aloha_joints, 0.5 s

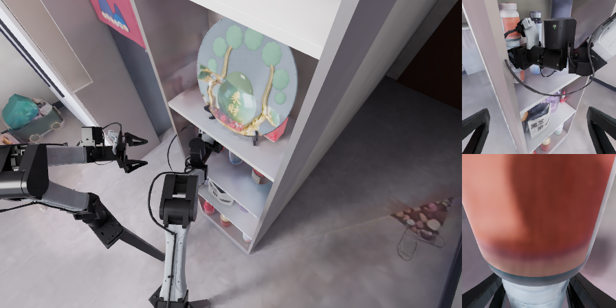R joints 38 151 96 51 20 2, 566 145 132, 95 30 -8, 30 -95 0, 58. L joints 45 80 24 0 77 55, 274 260 185, 77 -60 -19, -61 -79 1, 98. Camera 138 -305 921, 40 35 -85, 66 -75 0
[0.779, 1.396, 0.418, -0.001, 1.340, 0.958, 1.00, 0.665, 2.639, 1.671, 0.882, 0.356, 0.032, 0.59]

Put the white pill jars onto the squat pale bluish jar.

[0.779, 1.396, 0.418, -0.001, 1.340, 0.958, 1.00, 0.668, 2.637, 1.660, 0.898, 0.360, 0.032, 0.74]
